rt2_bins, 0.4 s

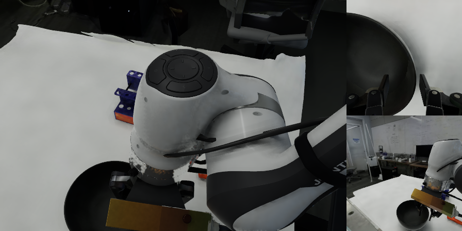R 507 247 69, 16 6 -99, -93 -33 -17, 46. Camera 372 440 622, 25 -57 -78, -92 -39 0

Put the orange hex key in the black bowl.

0 109 92 148 126 137 115 122
